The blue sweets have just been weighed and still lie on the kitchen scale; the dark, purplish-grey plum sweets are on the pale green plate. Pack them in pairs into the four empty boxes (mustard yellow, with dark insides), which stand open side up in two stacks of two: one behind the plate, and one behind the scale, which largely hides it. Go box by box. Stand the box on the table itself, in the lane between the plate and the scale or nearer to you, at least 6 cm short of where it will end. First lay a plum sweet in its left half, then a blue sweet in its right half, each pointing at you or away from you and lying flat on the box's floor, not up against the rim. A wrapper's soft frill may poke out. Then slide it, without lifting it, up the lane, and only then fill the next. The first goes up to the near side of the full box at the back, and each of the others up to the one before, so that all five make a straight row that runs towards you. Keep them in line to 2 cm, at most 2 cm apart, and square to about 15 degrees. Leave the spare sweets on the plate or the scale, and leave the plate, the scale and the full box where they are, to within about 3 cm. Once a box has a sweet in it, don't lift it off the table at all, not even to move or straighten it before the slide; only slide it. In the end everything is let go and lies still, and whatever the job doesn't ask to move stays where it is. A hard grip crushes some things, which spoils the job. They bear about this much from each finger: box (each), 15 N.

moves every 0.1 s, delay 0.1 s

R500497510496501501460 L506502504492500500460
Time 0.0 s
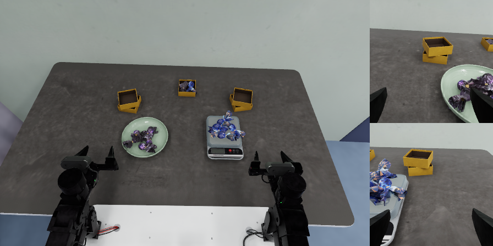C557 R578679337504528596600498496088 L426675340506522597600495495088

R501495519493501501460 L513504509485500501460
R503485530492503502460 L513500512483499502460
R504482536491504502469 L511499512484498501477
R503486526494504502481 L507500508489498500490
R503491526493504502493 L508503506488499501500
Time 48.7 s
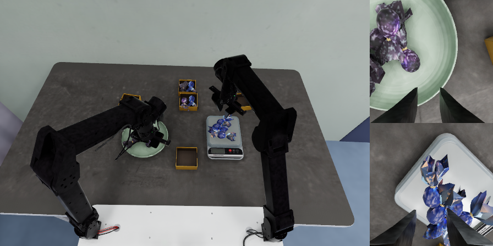C557 R541680382500600497563498422032 L466689351502599510587503451023

L467498508495523502500
L470498508496521501500
L475499506496519500500
L481499505496516500500
L490499502498510500500
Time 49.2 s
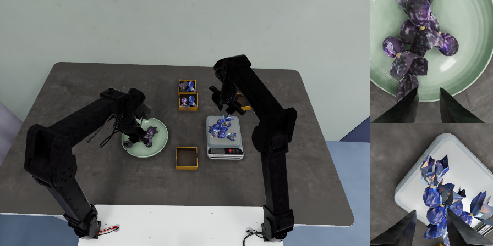C557 R541680382500600497563498422032 L451688355501600503569502427023

L492499501498508499500
L492499502498507499500
L491499503498506499500
L494499502499506499500
L494499501499505499500
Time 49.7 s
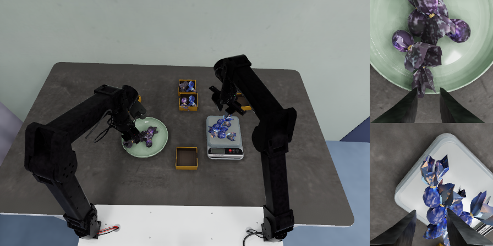C557 R541680382500600497563498422032 L447688357500600501561501421023

L495499501499505499500
L495499501498505499500
L495499501498505499500
L497499500499503499500
hold
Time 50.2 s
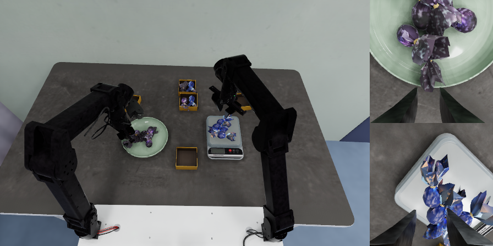C557 R541680382500600497563498422032 L443688358499600499555500417023

L502499499
L502499499
L502499499
L502499499
hold
hold
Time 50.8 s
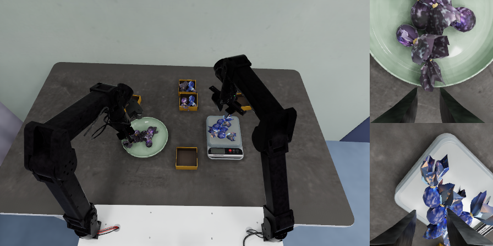C557 R541680382500600497563498422032 L444688357500600499555499416023

hold
hold
L504514502500500500508
L506524504500500500508
L506524505
L504520504
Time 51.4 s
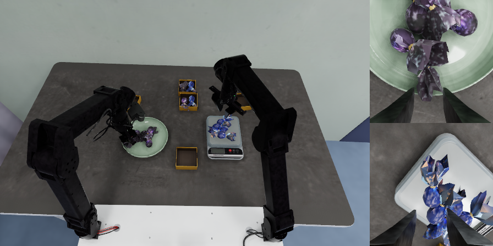C557 R541680382500600497563498422032 L445694358500600498554498416031

L502519502
L502518501
L502515501
L501512501
L501511501
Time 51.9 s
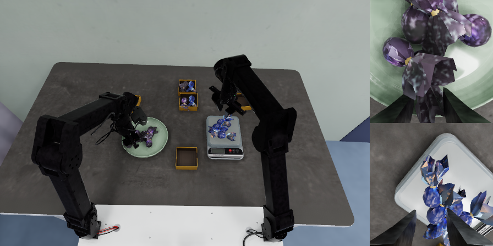C557 R541680382500600497563498422032 L446701358500600499555499416031

L501510501
L501510500
L501510500
L500508500
L500505500
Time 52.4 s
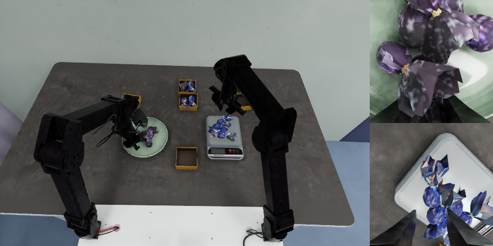C557 R541680382500600497563498422032 L446704359500600499555499416031

L500503500
L500503499
L500503499
hold
hold
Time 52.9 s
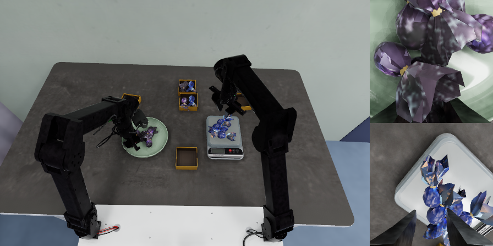C557 R541680382500600497563498422032 L446705359500600499555499416031

hold
hold
R502504501 L500500500500500500475
R504508503 L500500500500500500475
R507514505 L500500500500500500488
R508517507500498500500 L500500500500500500494
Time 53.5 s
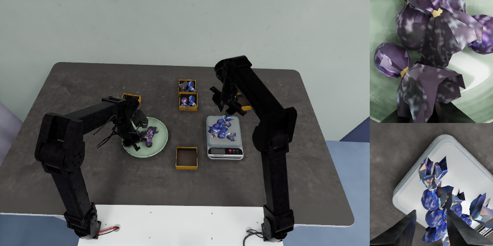C557 R543683382500600497563498422032 L446705359500600499555499416013

R506519506 L495492497500500500494
R504520505 L489484493500500500494
R502520503 L489477492500496500490
R500517502 L493477493500494500490
R499514502 L497481495499494500490
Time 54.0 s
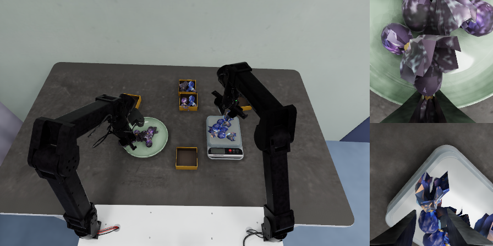C557 R545691384500600497564497423032 L443698356500600499558499419013

R499512501 L499483498500493500490
R499511501 L500486499500493500490
R499510501 L501487500500493500490
R499509501 L502489500500494500490
R500510500 L502490499500495500490
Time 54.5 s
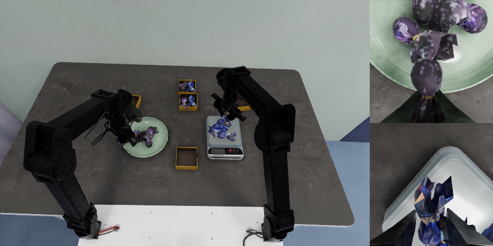C557 R545694384500600497564498423032 L443693356500600498566499425013

R500510500 L501490499501495500490
R500509500 L501489500501495500490
R499507500 L501491501501497500490
R499505500 L501495501
R500504500 L500497501
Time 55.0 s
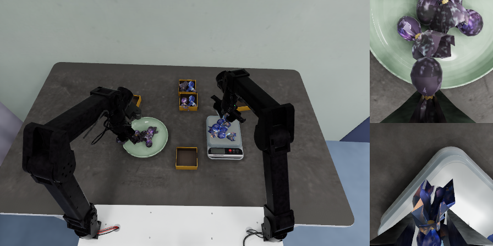C557 R545697384500600497564498423032 L444690355500600499570499429013

R500504500 L500497501
R500504500 L500497501
R500503499 L500497501
L500497501
hold
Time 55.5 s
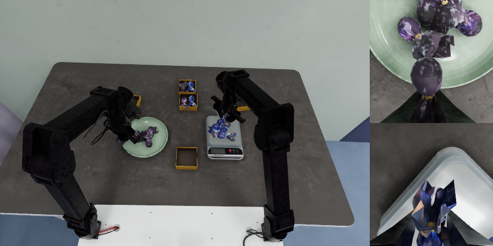C557 R545697384500600497564498423032 L444689355500600499570499429013

hold
hold
hold
R500501500500500500475 L514499496500495500490
R500501500500500500475 L528499492500490500490
R500501499499500500487 L536499490500488499490
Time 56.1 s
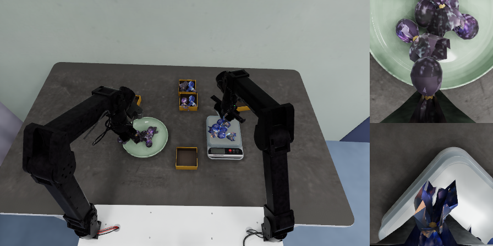C557 R545697384499600498564499423013 L449689354500600500573500432013

R500501499499500500495 L536500490500486500490
R500501500500500500495 L536500490499486500490
R500501500500500500495 L522501493499490500490
R500491499 L521501493500490500490
R500482499 L529502492500488501490
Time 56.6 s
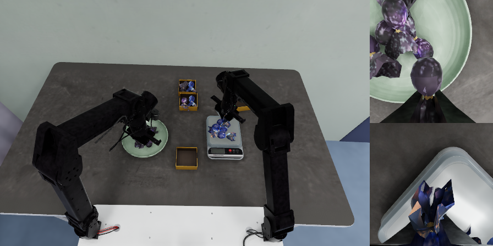C557 R545697384499600497564498423012 L463688350501600500584499446013

R500474500 L537502490499488501490
R500479501 L522502494499490501490
R499484499500496500490 L521502494500490500490
R499485498500491500490 L528502492500488500490
R498483499501489500490 L536503490500487501490
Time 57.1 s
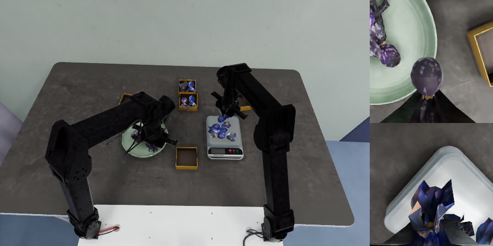C557 R545690384500600496568497426012 L479688346501600500591499459013

R498487499501492500490 L522503494500490501490
R498488500501491500490 L521505494500490501490
R498487499501488500490 L527507494500489501490
R498486499502486500490 L535509491500488501490
R499490499501490500490 L520506495500491501490
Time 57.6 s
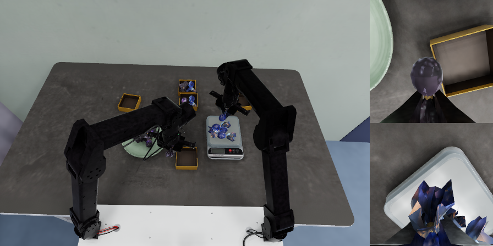C557 R544687383500600495579497439012 L494690342502600500596498474013

R498486500502488501490 L513513497500492501490
R497483500502484501490 L513519498500493501490
R497486500502487500490 L512518497500495501490
R498490500502493500490 L505517500501497501490
R499494500 L500518502
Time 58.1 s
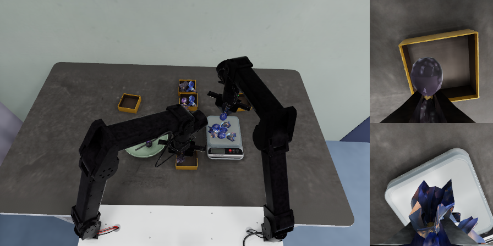C557 R543683383500600496588498453012 L500696340501600499598498482013

R500494501 L499519502
R500493501 L499516502
R500492502 L498513502
R500494502 L498512502
R500497501 L498512502
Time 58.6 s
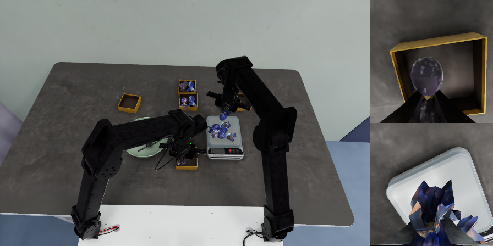C557 R543682383500600497589498454012 L500702340501600499599499483013

L497512502
L497512502
L497509502
L497506502
L497505502
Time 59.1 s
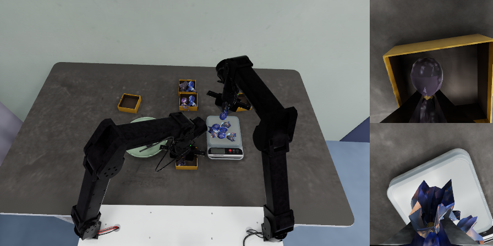C557 R543682383500600497589498454012 L500705340502600499599498483013

L497504502
L497504501
L497503501
L498502501
hold
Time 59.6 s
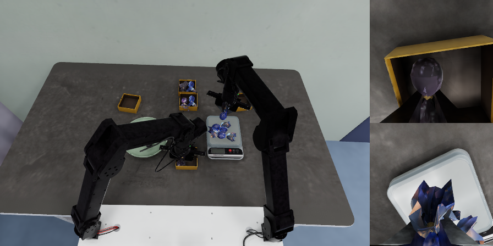C557 R543682383500600497589498454012 L500706340500600500599500483013

hold
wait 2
L500500500500500500514
L500500500500500500508
L500500500500500500505
hold
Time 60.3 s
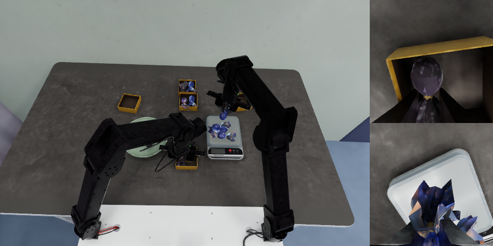C557 R543682383500600497589498454012 L499706341500600500599500483021

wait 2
L500487500
L500473500
L498463501
L495461501
L482471506499499500500
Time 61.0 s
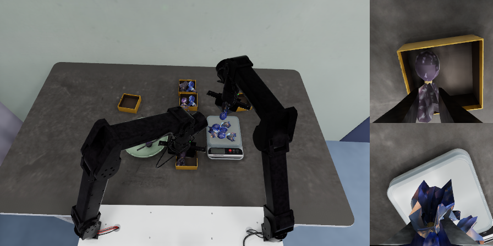C557 R543682383500600497589498454012 L499695341501600500599499483021

L471479511499497500500
L474486510499496500500
L475491509499497500500
L472494510499497500500
L467495513500496500500
